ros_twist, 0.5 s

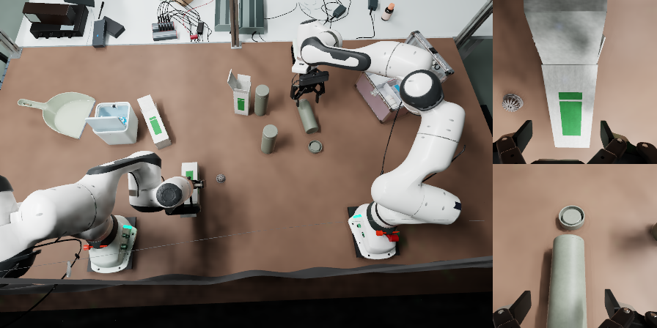R 526 -314 90, -51 -9 -86, -18 98 0, 90. L 169 214 99, 40 0 -91, -2 100 0, 86. Camera -217 7 1226, 38 -2 -93, -5 -100 1

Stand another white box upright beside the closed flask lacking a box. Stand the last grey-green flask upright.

right_twist: {linear: {x: -0.002, y: -0.002, z: -0.002}, angular: {x: 0.00, y: 0.00, z: 0.00}}
right_gripper: {position: 0.090}
left_twist: {linear: {x: 0.001, y: 0.000, z: -0.002}, angular: {x: 0.00, y: 0.00, z: 0.00}}
left_gripper: {position: 0.086}
